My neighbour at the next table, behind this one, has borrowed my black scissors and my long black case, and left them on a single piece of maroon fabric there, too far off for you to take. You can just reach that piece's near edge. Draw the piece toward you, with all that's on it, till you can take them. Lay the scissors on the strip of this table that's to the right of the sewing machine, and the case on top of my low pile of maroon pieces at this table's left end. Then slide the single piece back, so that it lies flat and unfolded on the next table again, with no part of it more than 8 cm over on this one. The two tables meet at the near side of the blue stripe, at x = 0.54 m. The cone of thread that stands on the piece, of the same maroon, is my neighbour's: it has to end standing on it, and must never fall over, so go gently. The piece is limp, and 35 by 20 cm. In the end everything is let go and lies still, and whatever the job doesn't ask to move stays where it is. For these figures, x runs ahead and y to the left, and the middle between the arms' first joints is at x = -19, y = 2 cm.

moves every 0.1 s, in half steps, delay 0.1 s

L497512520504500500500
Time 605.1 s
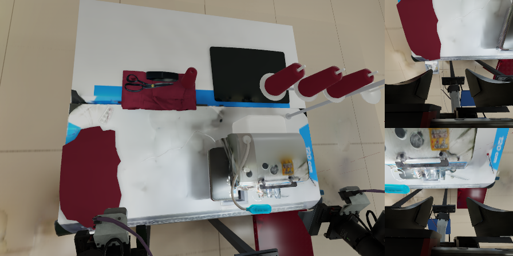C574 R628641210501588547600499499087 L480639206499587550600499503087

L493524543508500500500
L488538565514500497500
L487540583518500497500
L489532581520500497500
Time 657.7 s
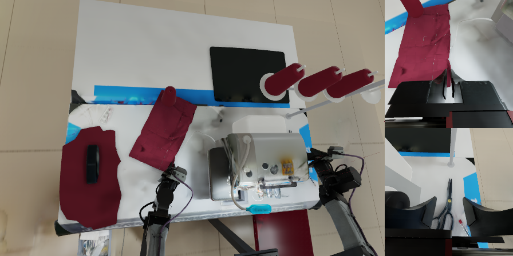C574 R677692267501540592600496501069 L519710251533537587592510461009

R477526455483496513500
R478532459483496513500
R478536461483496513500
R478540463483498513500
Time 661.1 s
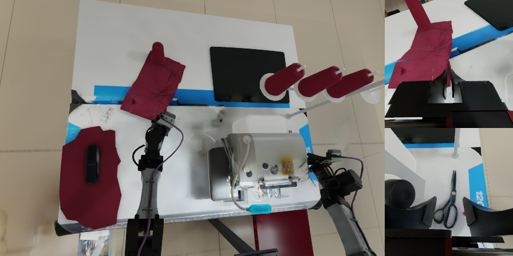C574 R675695261497547588600502502069 L509702307528525593595510469009

L472568568480498505492
L473572558478500505492
L475574548478500505492
L480578527476500505492
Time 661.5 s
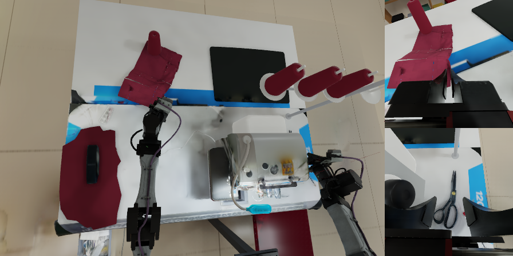C574 R675695261497547588600502502069 L506701322526522594595511471009

L483580517476500505492
L488580501474502506492
L489580491476502505492
L489576483476502505514
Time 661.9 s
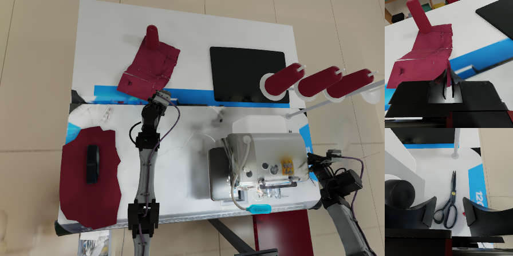C574 R675695261497546589600502502069 L504702327526523594595511471009

L491570485480502505514
L497542484484502505518
L503518482488502505508
L512484469492500502517
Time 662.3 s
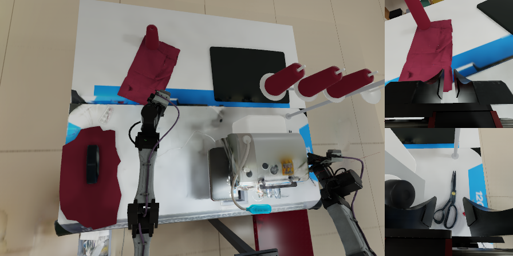C574 R675695261497546589600502502069 L504703326525526593595510471027

L517448457494500502513
L513414447498498502517
L503380454508496504510
L503390458510496503506
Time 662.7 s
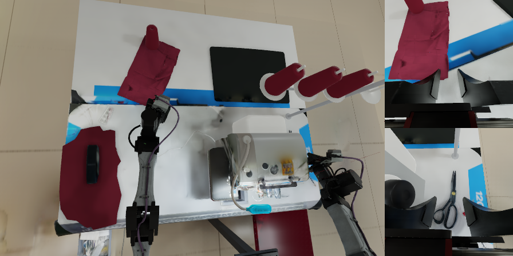C574 R675695261497546589600502502069 L503706318525537589595508470048

L504422462506496504500
L504458470
L504478472498496504506
L504480474498498504506
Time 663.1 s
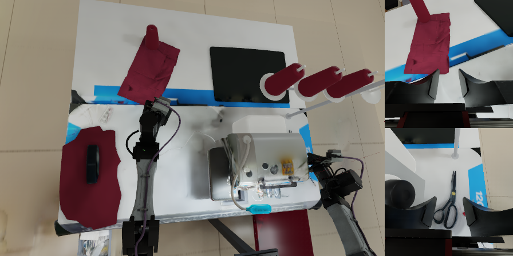C574 R675695261497546589600502502069 L503697313524535590596509472052

L505468476
L507458478502498504500
L505454478
L505456478
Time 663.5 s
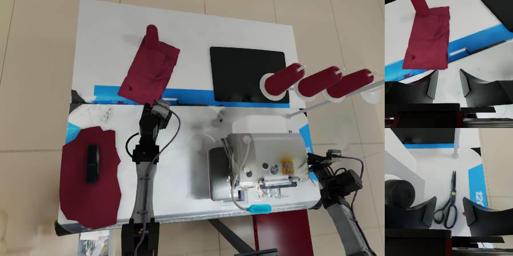C574 R675695261497546589600502502069 L502697309523538590596508472056

L505464478502498504500
L505468484
L507468490
L508470492
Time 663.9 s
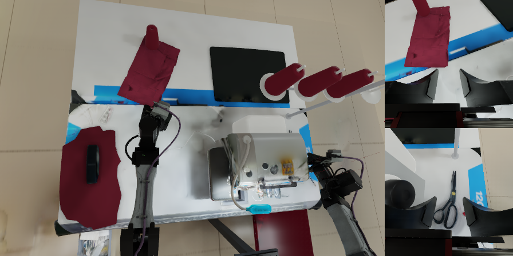C574 R675695261497546589600502502069 L502696307522539589596508473056

L508470494
L508470494
L508470494
L508472494
L508482496
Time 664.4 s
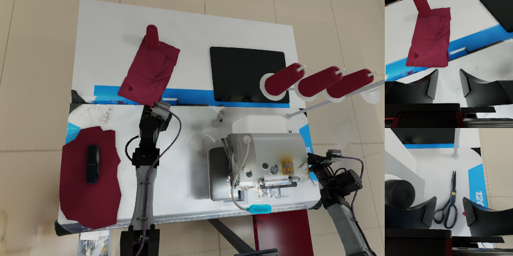C574 R675695261497546589600502502069 L502694307521538590596509474056

L504496498
L500508500
L498510500
L498510500
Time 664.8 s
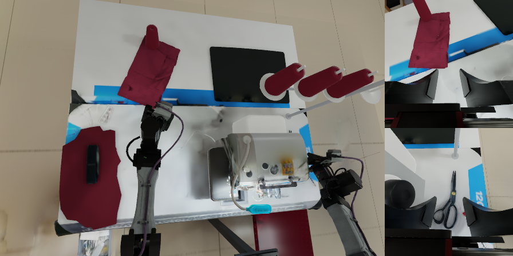C574 R675695261497546589600502502069 L503691306521537590596510473056

L498510500
L498510500
L498510500
L498510500
L498508500
L498508500
L500508500
L500508500
L500508500
L500508500
L500508500
L500508500
L500508500
L500508500
L500508500
L500508500
L500508500
L500506500
L500506500
L500506500
L500506500
L500506500
L500504500
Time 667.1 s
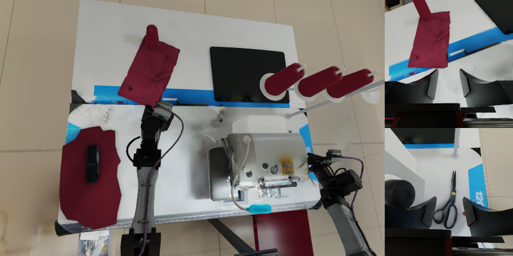C574 R675695261497546589600502502069 L503692306521537590596510473056

done
